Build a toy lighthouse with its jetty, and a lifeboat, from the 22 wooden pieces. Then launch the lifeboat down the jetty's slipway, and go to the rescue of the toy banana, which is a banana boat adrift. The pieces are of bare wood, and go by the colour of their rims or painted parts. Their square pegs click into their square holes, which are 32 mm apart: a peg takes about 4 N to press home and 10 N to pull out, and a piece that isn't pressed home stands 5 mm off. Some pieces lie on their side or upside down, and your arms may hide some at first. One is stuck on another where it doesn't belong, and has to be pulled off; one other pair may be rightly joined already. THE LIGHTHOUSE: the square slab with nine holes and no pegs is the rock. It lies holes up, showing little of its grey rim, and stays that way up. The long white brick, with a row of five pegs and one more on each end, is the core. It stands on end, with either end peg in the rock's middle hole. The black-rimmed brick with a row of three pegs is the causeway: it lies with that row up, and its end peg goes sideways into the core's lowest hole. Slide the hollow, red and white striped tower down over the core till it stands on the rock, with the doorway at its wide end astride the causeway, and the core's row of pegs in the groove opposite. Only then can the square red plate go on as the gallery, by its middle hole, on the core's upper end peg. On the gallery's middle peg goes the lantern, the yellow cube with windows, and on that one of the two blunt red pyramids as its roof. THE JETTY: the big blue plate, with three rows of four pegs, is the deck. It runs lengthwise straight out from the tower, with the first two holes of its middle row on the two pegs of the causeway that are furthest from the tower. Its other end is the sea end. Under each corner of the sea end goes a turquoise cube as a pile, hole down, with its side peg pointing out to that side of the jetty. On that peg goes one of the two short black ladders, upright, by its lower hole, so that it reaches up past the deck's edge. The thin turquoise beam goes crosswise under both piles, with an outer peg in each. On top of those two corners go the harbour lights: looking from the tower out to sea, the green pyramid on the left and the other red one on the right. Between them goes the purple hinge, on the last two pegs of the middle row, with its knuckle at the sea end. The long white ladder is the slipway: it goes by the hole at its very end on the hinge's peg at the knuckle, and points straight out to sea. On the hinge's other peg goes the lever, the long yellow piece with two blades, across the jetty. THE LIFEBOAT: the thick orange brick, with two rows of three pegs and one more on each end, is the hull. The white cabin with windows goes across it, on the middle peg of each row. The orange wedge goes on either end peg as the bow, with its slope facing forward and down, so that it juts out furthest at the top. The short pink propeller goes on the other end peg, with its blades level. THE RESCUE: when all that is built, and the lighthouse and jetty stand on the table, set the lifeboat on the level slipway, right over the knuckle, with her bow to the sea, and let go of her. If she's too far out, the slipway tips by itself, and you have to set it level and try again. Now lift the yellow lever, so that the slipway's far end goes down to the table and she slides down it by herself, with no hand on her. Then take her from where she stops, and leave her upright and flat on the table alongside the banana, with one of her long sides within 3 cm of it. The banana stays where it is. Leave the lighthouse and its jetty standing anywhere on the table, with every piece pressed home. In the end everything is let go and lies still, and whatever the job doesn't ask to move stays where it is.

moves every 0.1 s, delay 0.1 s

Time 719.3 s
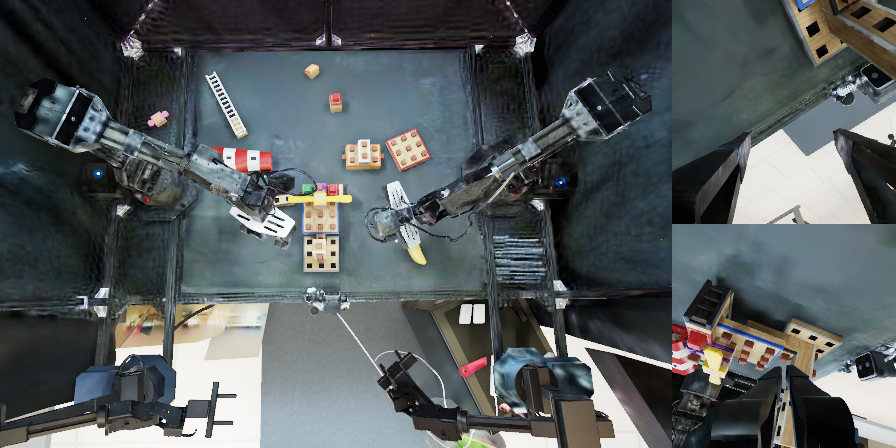C579 R517729305434575493533520408003 L466727280517591461584466458054

R488498534491504511500 L497503480494509487500
R488500528493503509500 L499501481495508488500
R492510528493503505500 L500502482496507488500
R497522527493502502500 L500503483496507487500
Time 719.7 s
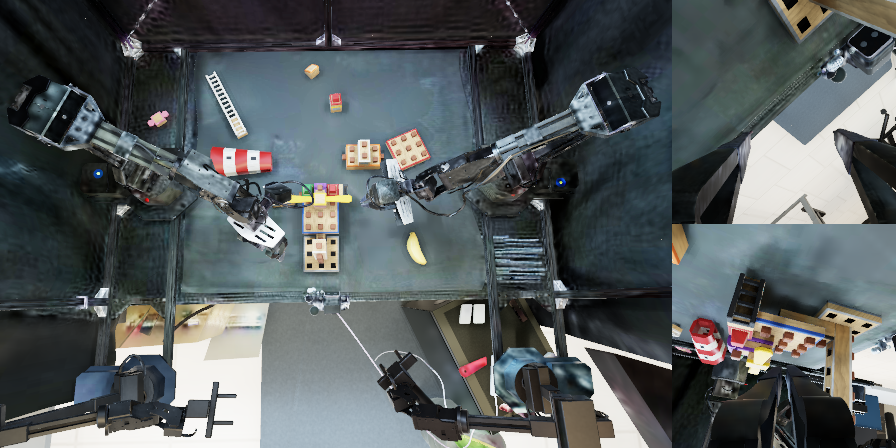C579 R512727316425565489526514404003 L464728274524586455575454452054

R498526528493502501500 L499503484496507487500
R503534523493502497500 L500502486497507487500
R508540517494502494500 L500503488498506486500
R511542513496501492500 L501502488498505486500
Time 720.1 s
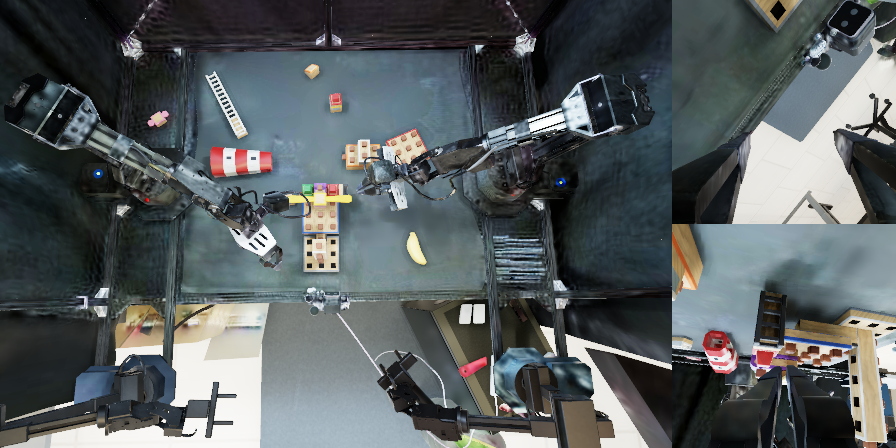C579 R511736325425565486523506403003 L463729269533580450562441448054

R506542512497501492500 L499503489499505483500
R500541510497501492500 L500503492500505480500
R493533506498501495500 L498505497502504479500
R488524503499500497500 L500504501504502478500
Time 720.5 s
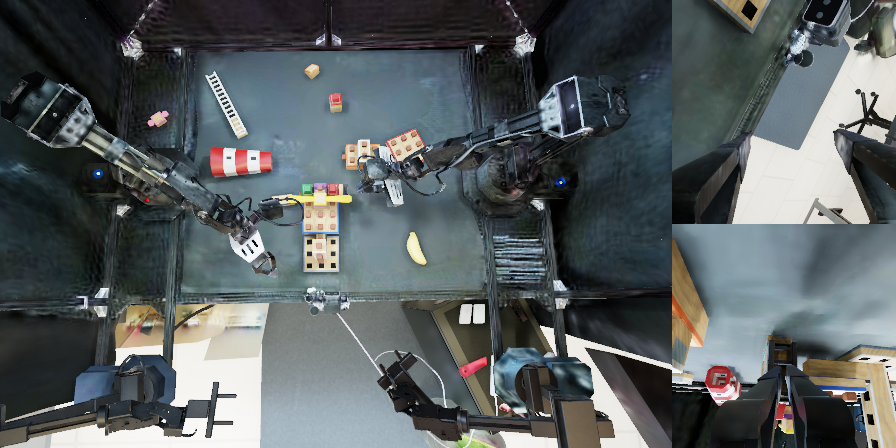C579 R512749329430570486522502402003 L461731266545572447545430444054

R487510499 L499504507507501479500
R493506500 L498505512509501479500
R497503500 L497507518512500480500
R498502500 L497506522513498481500
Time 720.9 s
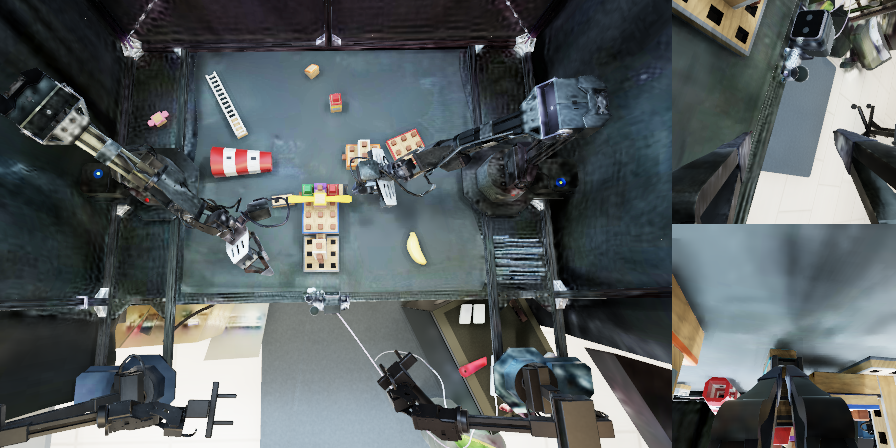C579 R509751329431571485522501402003 L460734269561563452525428436054

R498502500 L495510526514496484500
R499502500 L496510531515495485500
R499502500 L493517533518496488500
L491521535521497491500
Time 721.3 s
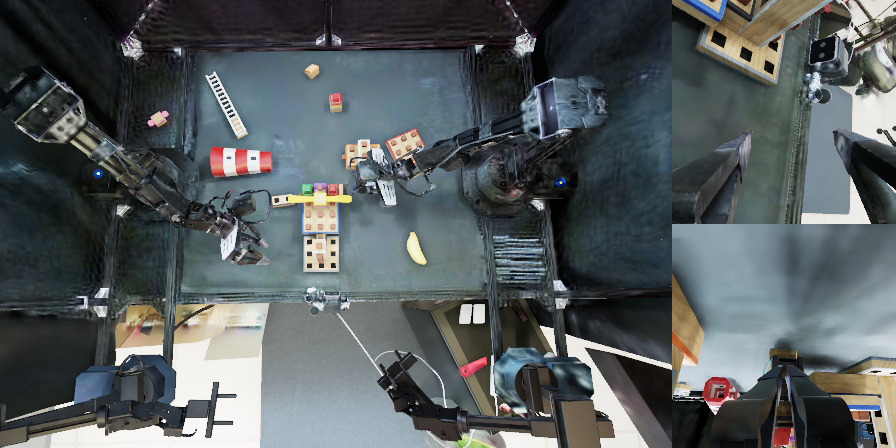C579 R509751329431571485522501402003 L458738278573559465515436425054

R500503499 L493517525515498495500
L493519526516498496500
R499502499 L490523531519498496500
L492518524515499497500
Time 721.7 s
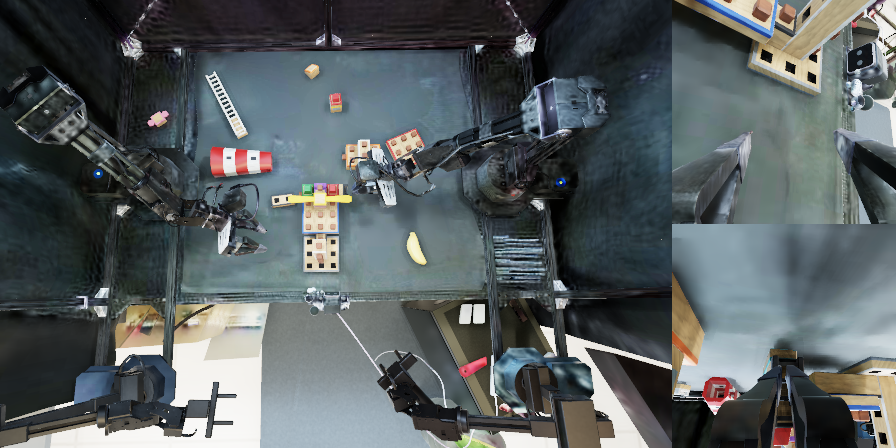C579 R509751329431571485522501402003 L456745288578559478514450414054

R499502500 L491517526517499498500
R500502500 L489519532520499498500
L491516525516499499500
R500502499 L491513526516500499500
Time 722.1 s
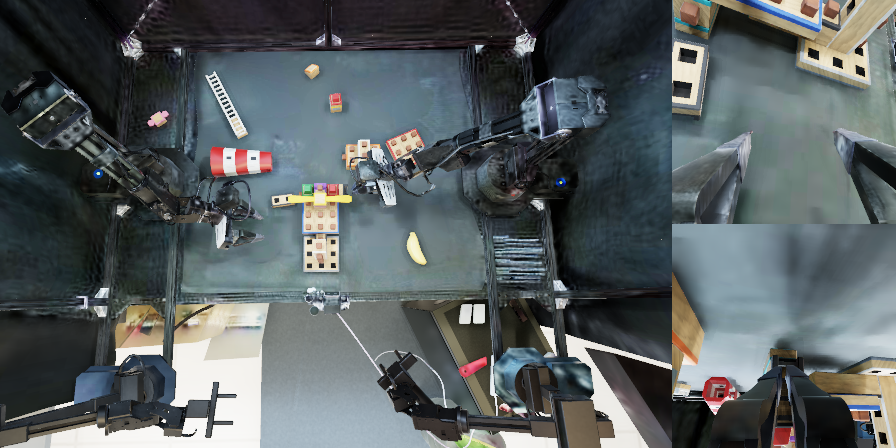C579 R509751329431571485522501403003 L453750297579560490514465407054

R500503499 L490513531519500499500
L491512526516500499500
R499501499 L492510524515500499500
R499502500 L492509523515500499500
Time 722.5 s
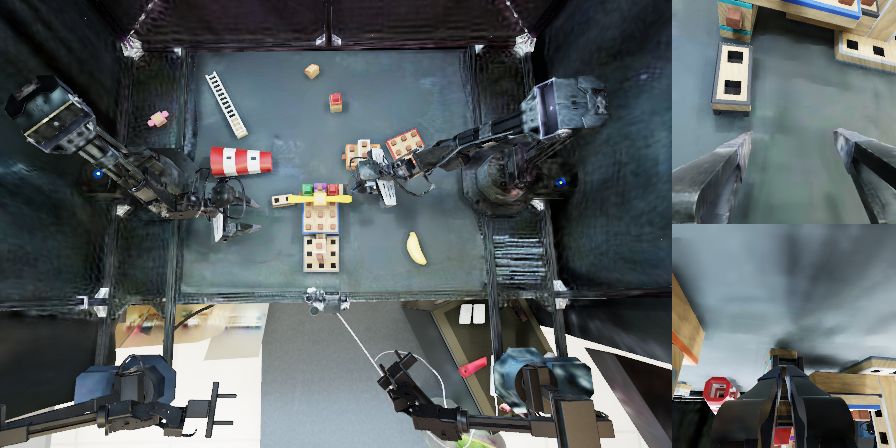C579 R509751329431570485522501402003 L450754305580559499513480403054

R499502499 L491508525516500500500
L493506519513500500500
L498507515509500500500
R499502500 L503507512507500500500
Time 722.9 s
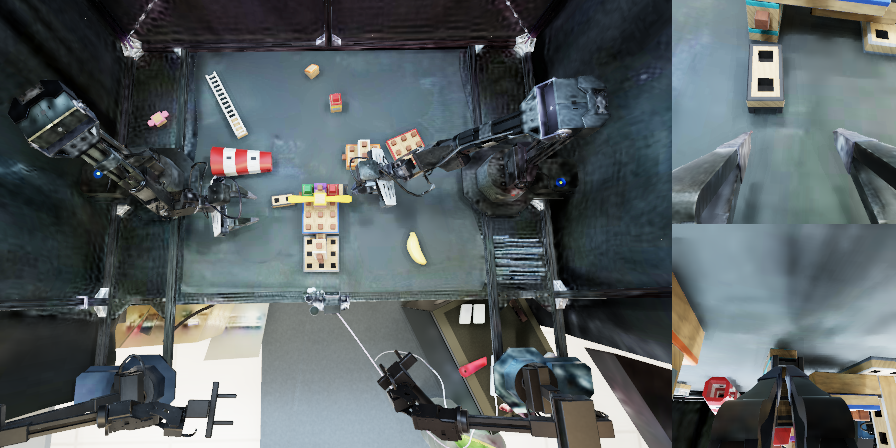C579 R509751329431570485522501402003 L449756310581558506513492401054

L505507511506500500500
R499502499 L504507513505498500500
R500502499 L504507512505499500500
L505507511505499500500
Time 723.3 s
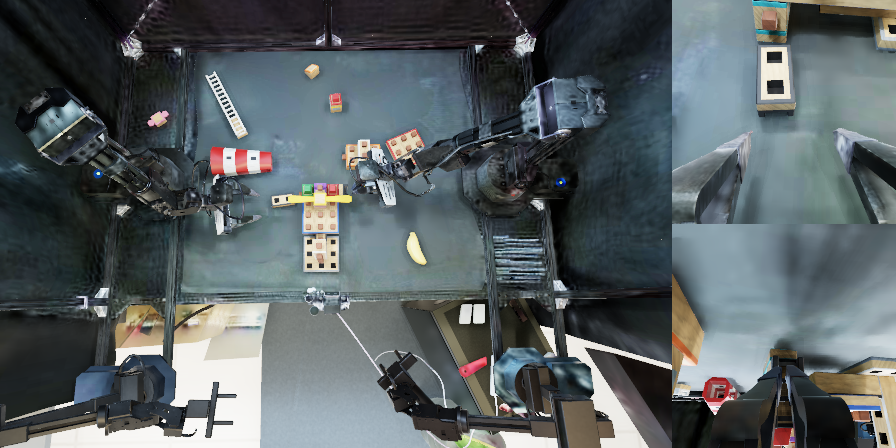C579 R509751329431571485522501402003 L450758313581558508512496401054

L504506510505499500500
R500502499 L503504507503499500500
L501503506
L501501504
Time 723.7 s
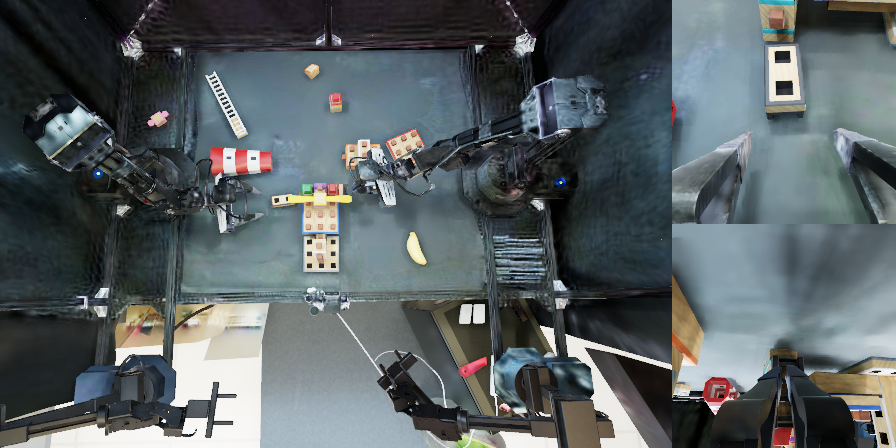C579 R509751329431570485522501402003 L451759315581558509512499401054

L500502505
L500502505
L501501504
L501501504
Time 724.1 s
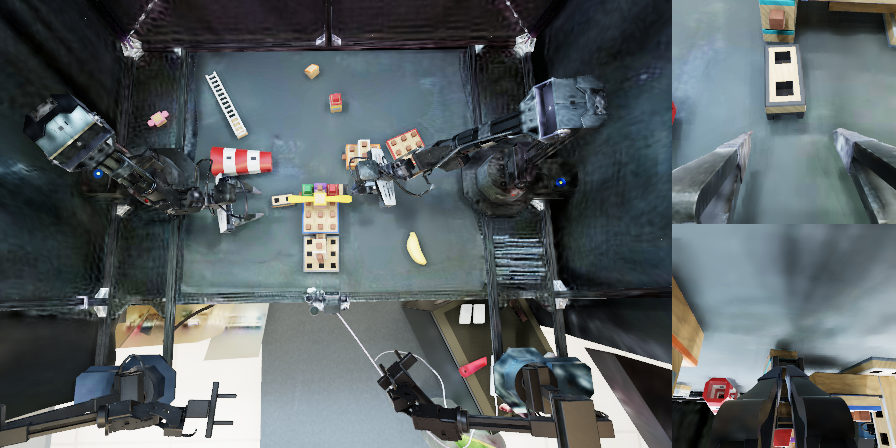C579 R509752329431571485522501402002 L451759315581558509512499401054

L501502504
L500502504
L500502505
L501501505
L500502505
L501501504
L500502505
L501501504
L507501506502498498500
L512501509502498497500
L516504510502498497500
L517507507
L511507505
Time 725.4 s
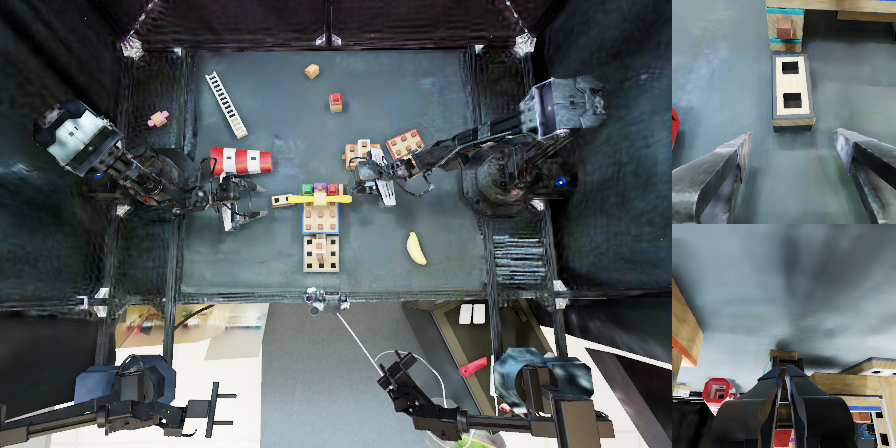C579 R509752329431571485522501402002 L455760317582556511514499401054

L511506503
L510506503
L510506505
L508505504
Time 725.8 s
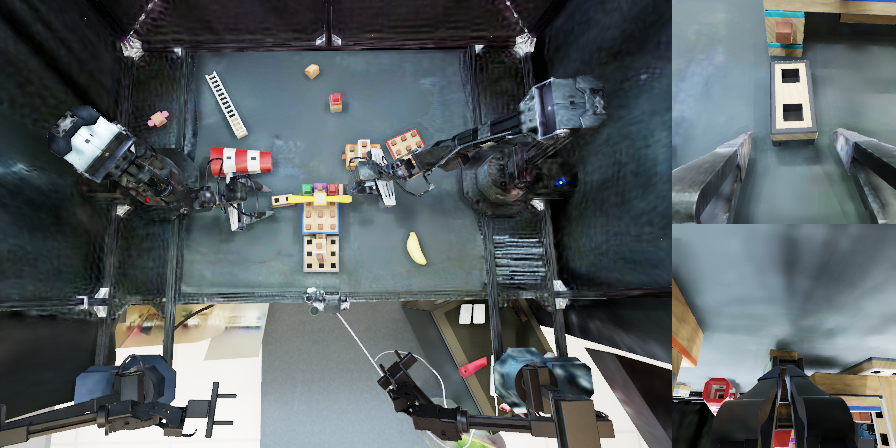C579 R509752329431571485522501402002 L459762317582556510513499401054

L507505503
L507505504
L509505504500499500500
L507505505
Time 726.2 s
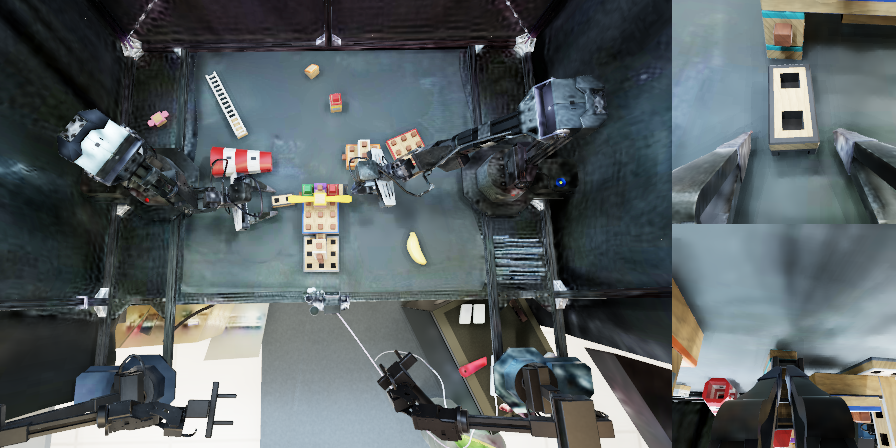C579 R509752329431571485522501402002 L461763317582556510513499401054

L504503504
L502503503
L502502503501499500466
L501501504501499500466
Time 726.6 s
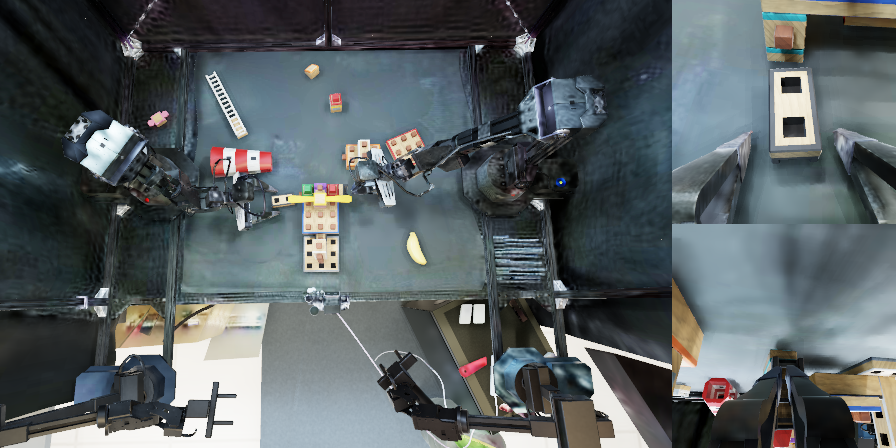C579 R509752329431571485522501402002 L462764317582556510513499401042

L501501504501499500478
L501501504501499500490
L501501504501499500490
L501501504501499500490
L501501503
L501501503
L501501503
L501501503
L501501504
L501501504
L500501503
L501501504
L500501504
L501501504
L500502505
L501501504
L501501504
L501502504
L501501503
L501501503
L500501505
L501501503
L500488504
L499476505
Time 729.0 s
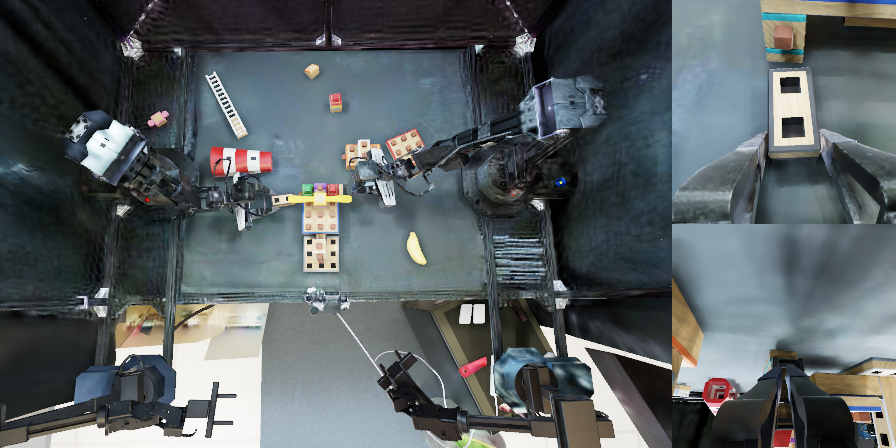C579 R509752329431571485522501402002 L462763317582556510513499401031

L489466501
L478465498500500499490
L480462483494502498490
L487457473488503496490
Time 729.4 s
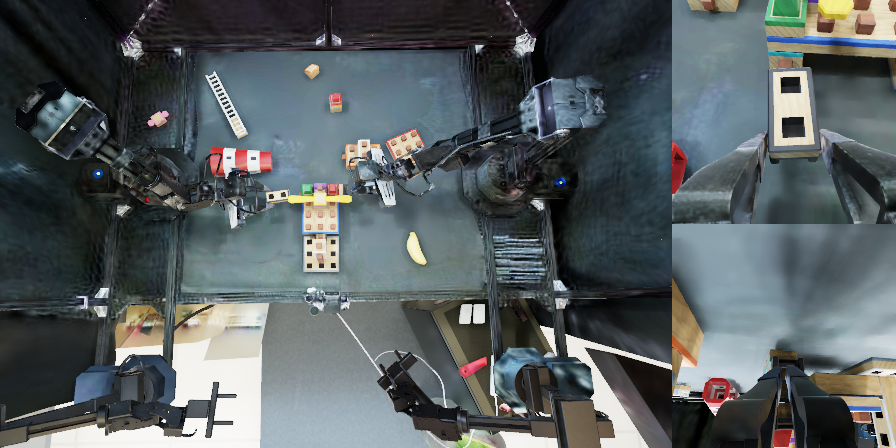C579 R509752329431571485522501402002 L458750315584554508512497401031

L501454470483503494490
L514451469481502492490
L522448469482504491490
L524445470483505491490
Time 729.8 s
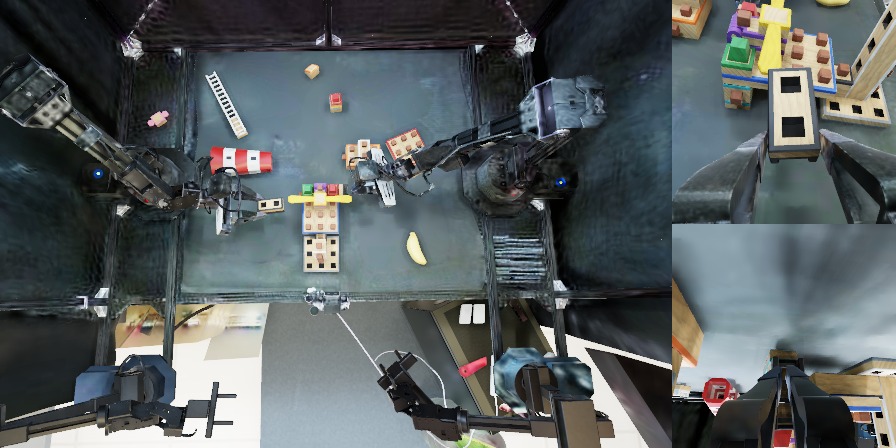C579 R509752329431571485522501402002 L460732302588547493506475403031

L526444470484506492490
L528445469485508494490
L528456467488510498490
L527467469491511501490
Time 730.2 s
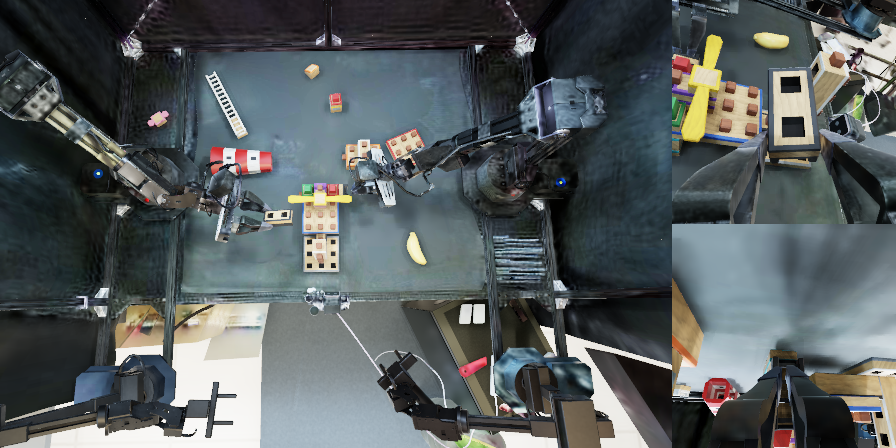C579 R509752329431571485522501402002 L467714291589539476495457410031

L525477472494510503490
L527480473495511506490
L529483471496513509490
L523487481497510506490
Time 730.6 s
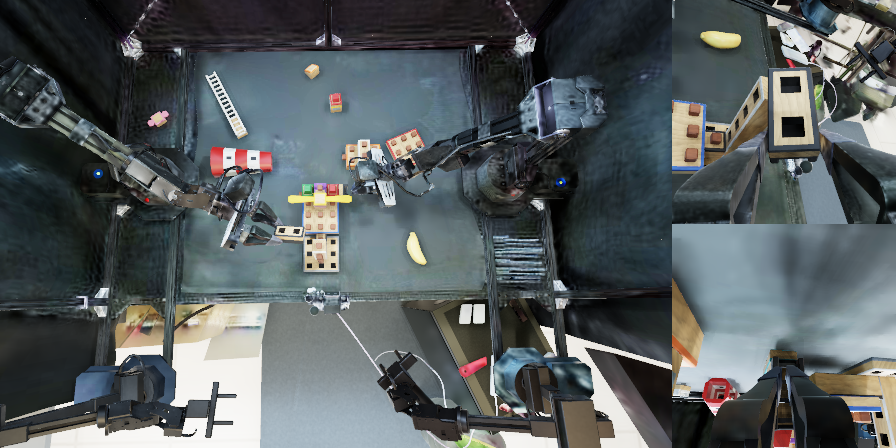C579 R509752329431571485522501402002 L474707280581543460485449415031

L523489485498510508490
L525490485499512511490
L527493493503513514490
L526496501506512515490
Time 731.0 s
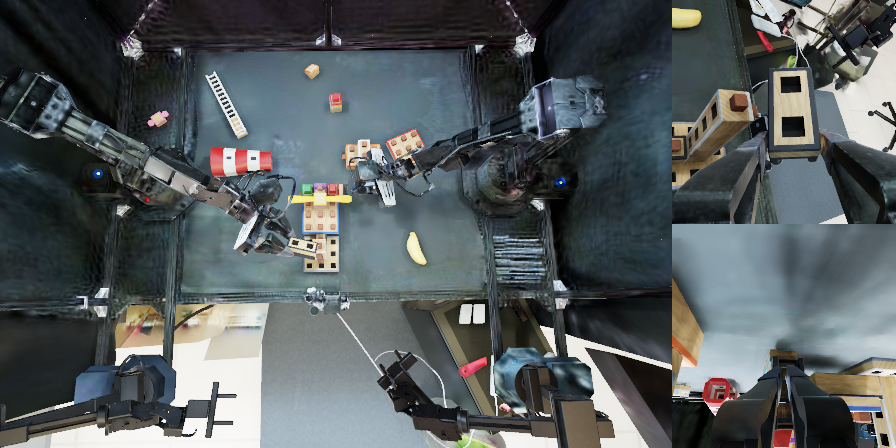C579 R509752329431571485522501402002 L479704274567552447482443420030

L523497510506511516490
L521498517506509516490
L517500525506507517490
L515499527505505515490
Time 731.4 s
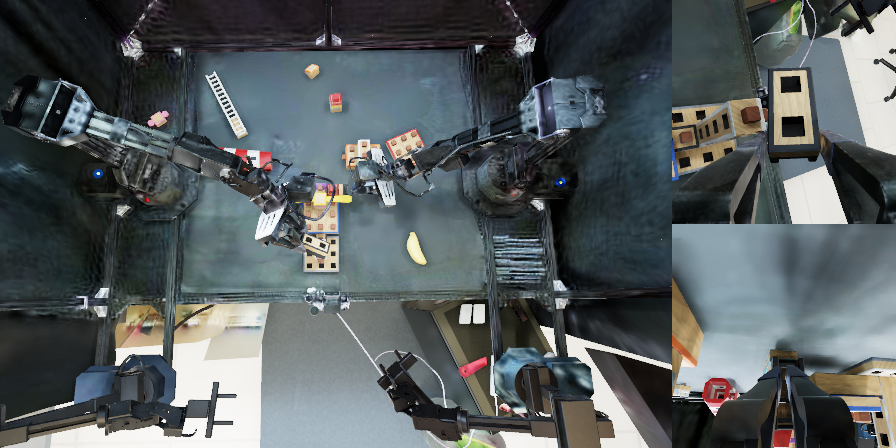C579 R509752329431571485522501402002 L482705279547568444485444418030

L511498522504503511490
L509498519503501508490
L507496516503500506490
L506496515502500505490
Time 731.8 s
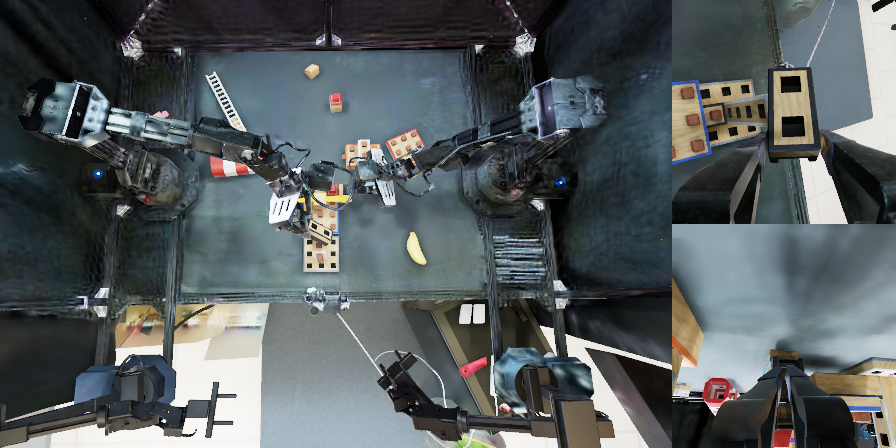C579 R509752329431571485522501402002 L483706286535577447490446416030

L506496513502500504490
L507497512501500503490
L507496511501500502490
L507495511501499502490
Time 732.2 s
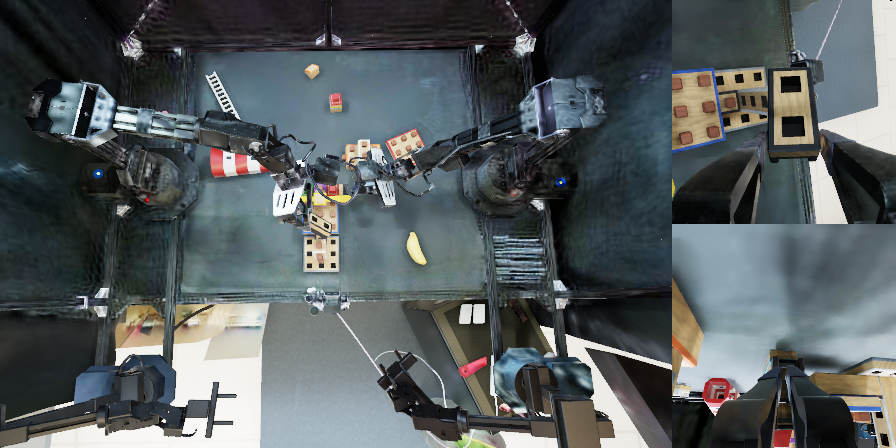C579 R509752329431571485522501402002 L483706290530580448492448415030

L507495511501499502490
L507494508
L507495504
L507494502
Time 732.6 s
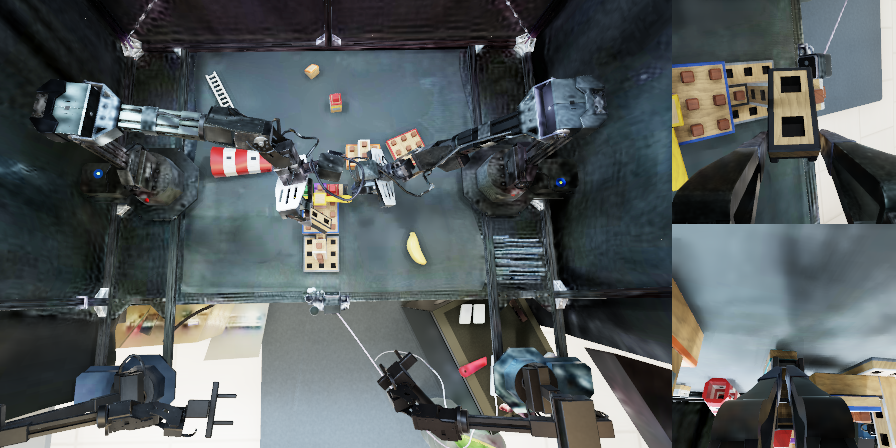C579 R509752329431571485522501402002 L483706292527582449494449414030

L507494502
L506496502
L507494502
L506495502
L507495502
L506495502
L507495502
L506496502
L506495502
L507495502
L507495502
L506495501
L507495502
L507495502
L506494502
L507494502
L507495502
L507495502
L506499516502499505490
L505502531504499512490
L506502530503498510490
L503499534504498510490
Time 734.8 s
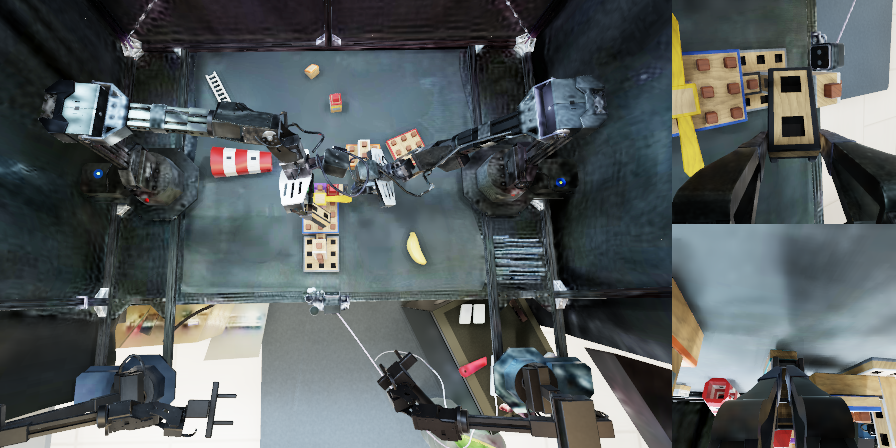C579 R509752329431571485522501402002 L482708299518586452501452412030

L499496535505498512490
L499496531504498511490
L498496536505496511490
L495495538506496513490
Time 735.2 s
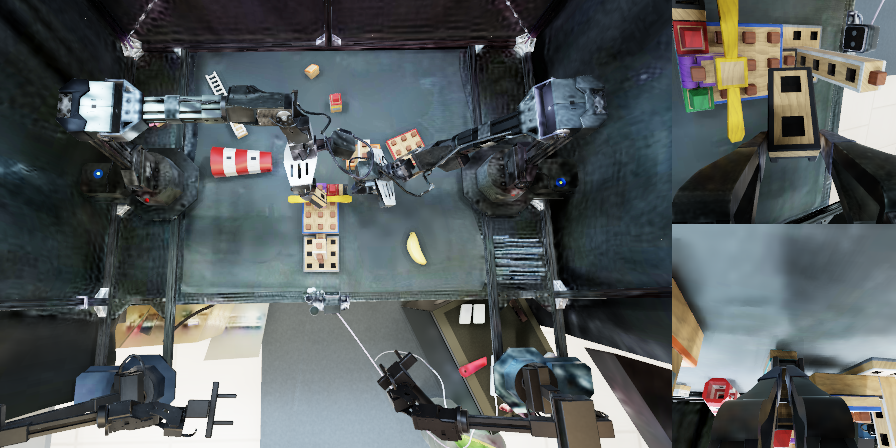C579 R509752329431571485522501402002 L480708309505590458509457410030

L496495532505497511490
L495494535504496511490
L492492537505495512490
L494493532504495511490
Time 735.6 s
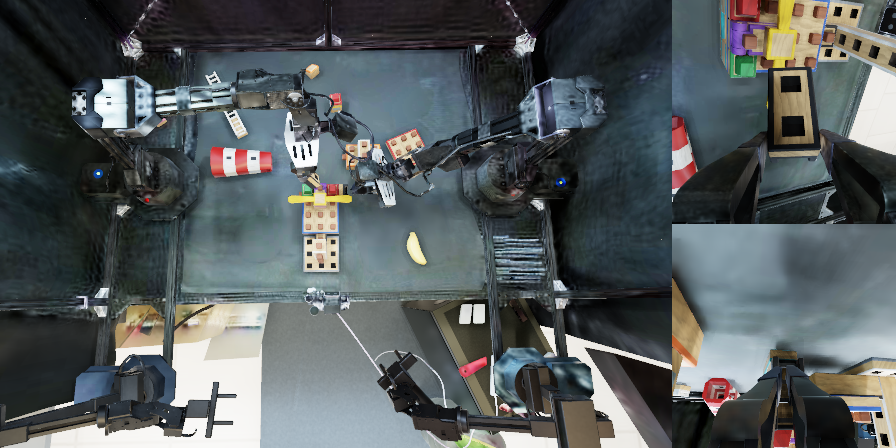C579 R509752329431571485522501402002 L476707321491593464520466408030

L493494534505494512490
L490493537505494513490
L492495531504495510490
L493500533504494510490
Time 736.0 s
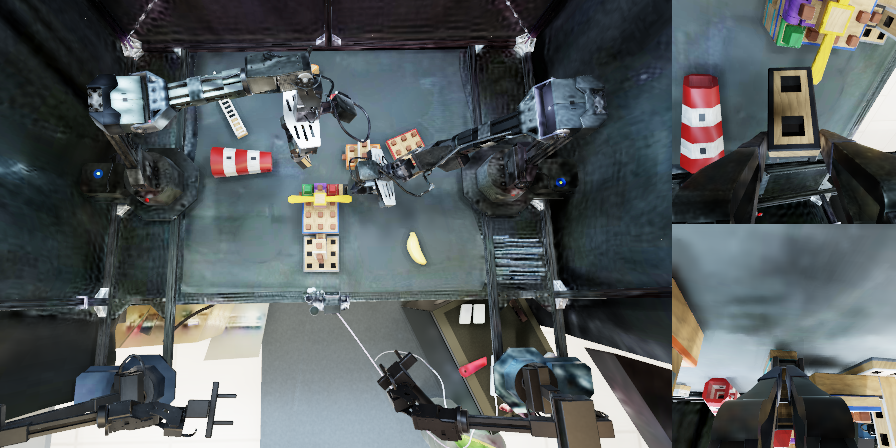C579 R509752329431571485522501402002 L472705332478592468531475408030

L494505536505492512490
L496505531504493510490
L499514529503494509490
L503522526503495507490
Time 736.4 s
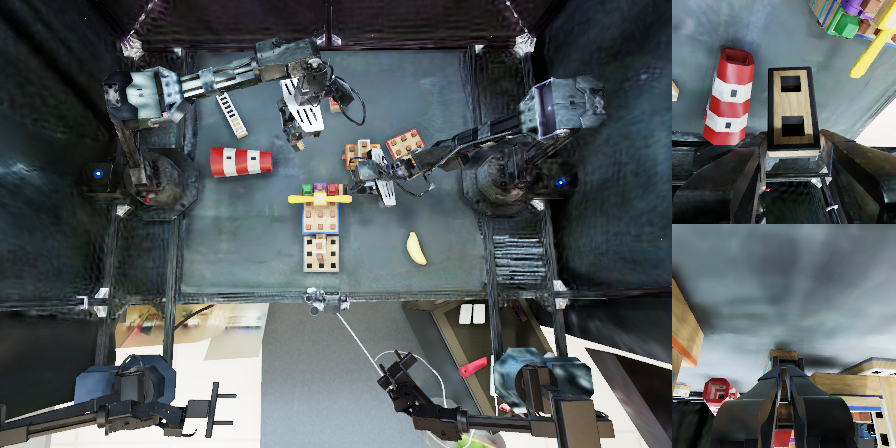C579 R509752329431571485522501402002 L470708342468590470540484410030

L505528527503494507490
L504532526503495506490
L504534524502495505490
L502536521502496506490
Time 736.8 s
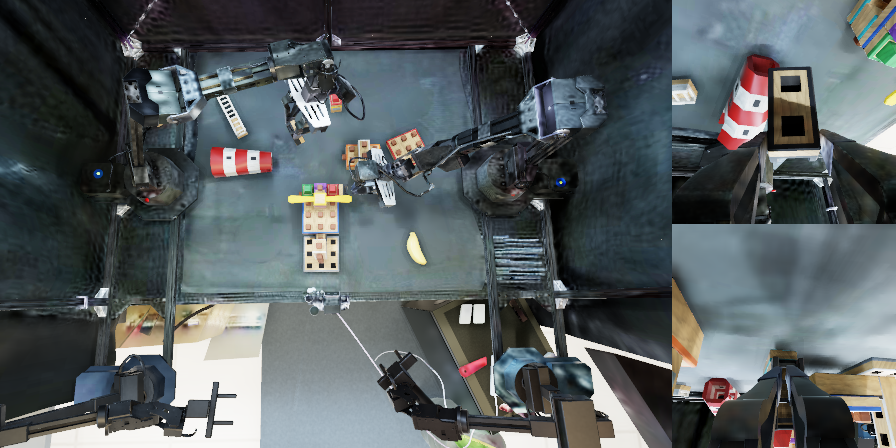C579 R509752329431571485522501402002 L472719349461588471546491411030

L500526514501498504490
L499526515501498504490
L499530517501498504490
L499536519501498505490
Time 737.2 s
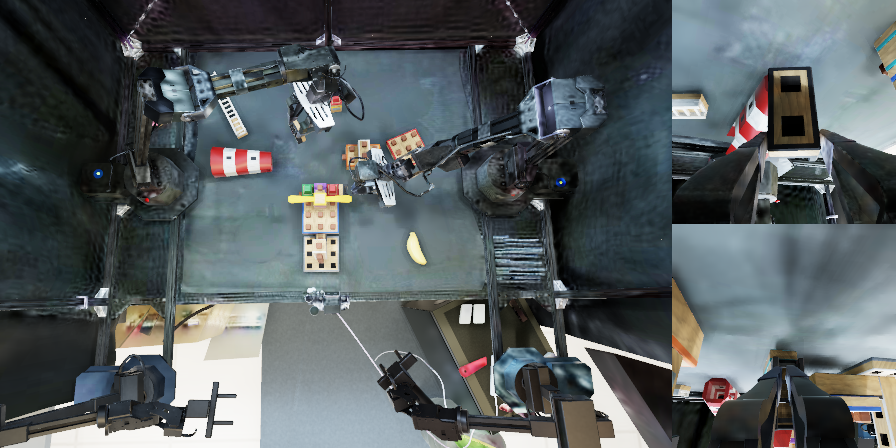C579 R509752329431571485522501402002 L472729353457586472548496412030

L497537518501497505490
L497534515500498504490
L497529512
L497521509500499502490
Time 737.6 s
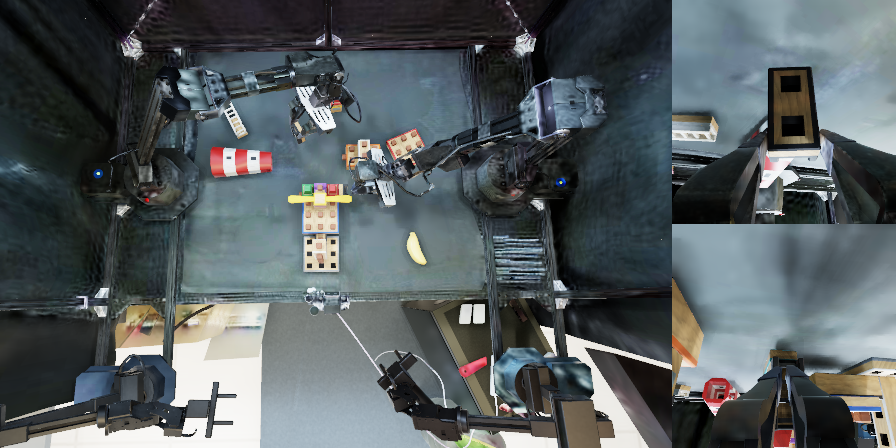C579 R509752329431571485522501402002 L471741358452583471550499413030

L498517506
L498514504
L499512502
L500509503
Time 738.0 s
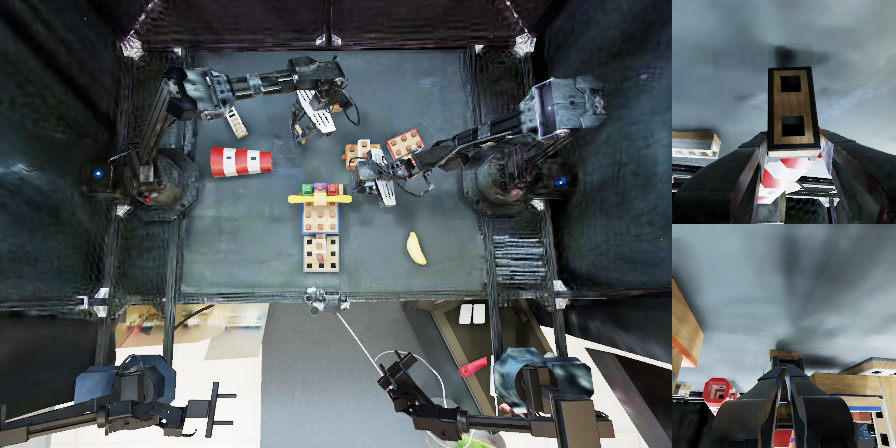C579 R509752329431571485522501402002 L470747359452583471551500414030

L499507503
L499506504
L499507503
L499508502
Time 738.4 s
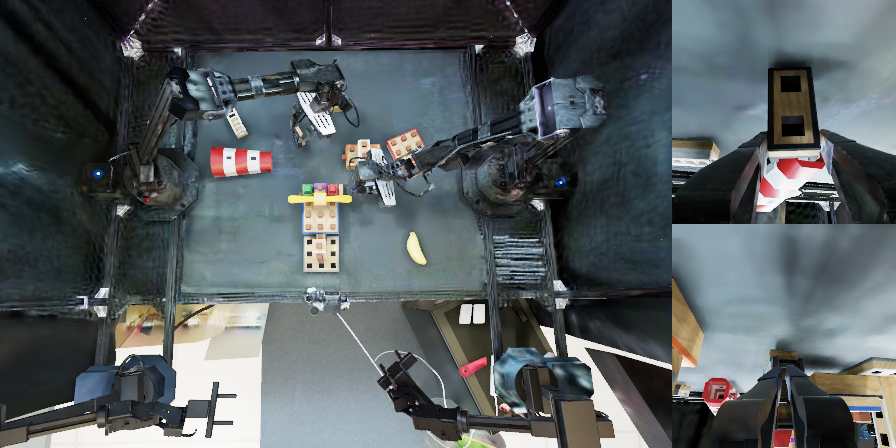C579 R509752329431571485522501402002 L470749359452583471551500414030

L499508503
L500506503
L500506503
L500506504
L499506503
L499507503
L500507503
L500506504
L500506503
L499507502
L500507504
L500507503
L500506503
R501501501 L499506503
L500507504
L499507503500500499519
L500506503500500499519
